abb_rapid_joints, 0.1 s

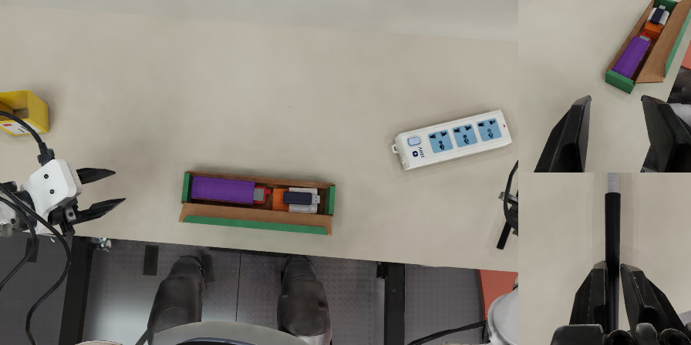R joints -74 -74 93 54 96 58 20, 275 -389 41, 23 -7 -97, -29 -96 0, 9. L joints 28 75 39 -21 -52 30 -62, 219 202 144, 43 -70 -57, -85 -53 1, 37. Camera 132 -12 852, 19 3 -98, 14 -99 0
T_ROB_R: MoveAbsJ [-74.2,-74.0,92.7,54.1,95.6,57.8,20.5], vmax, fine, tool0;
T_ROB_R: g_MoveTo 9.3;
T_ROB_L: MoveAbsJ [28.0,75.2,38.7,-21.2,-51.7,29.7,-61.7], vmax, fine, tool0;
T_ROB_L: g_MoveTo 36.5;

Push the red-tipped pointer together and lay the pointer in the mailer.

T_ROB_R: MoveAbsJ [-82.3,-78.4,93.0,47.1,92.0,62.3,21.6], vmax, fine, tool0;
T_ROB_R: g_MoveTo 0.0;
T_ROB_L: MoveAbsJ [27.6,73.9,39.1,-19.4,-53.2,29.3,-63.8], vmax, fine, tool0;
T_ROB_L: g_MoveTo 37.5;
